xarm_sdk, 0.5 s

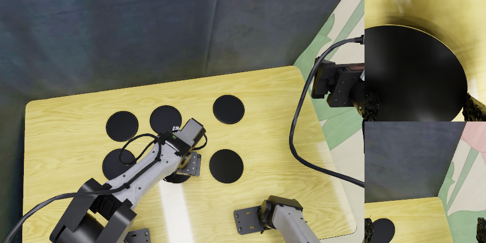R 260 -315 438, 84 -23 -48, -20 -97 12, 93. L 193 -1 26, -4 -9 -99, -29 -95 10, 76. Camera 67 22 824, 33 -6 -94, -18 -98 0
right.set_servo_cartesian([259.7, -314.7, 438.3, 165.8, -60.1, 1.0])
right.set_gripper_position(839)
left.set_servo_cartesian([193.0, -0.7, 26.1, 174.1, 0.8, -17.3])
left.set_gripper_position(689)

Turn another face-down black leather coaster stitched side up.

right.set_servo_cartesian([259.9, -314.8, 438.2, 165.8, -60.1, 1.0])
right.set_gripper_position(845)
left.set_servo_cartesian([196.3, 14.1, 44.3, 149.0, 0.9, -18.3])
left.set_gripper_position(584)
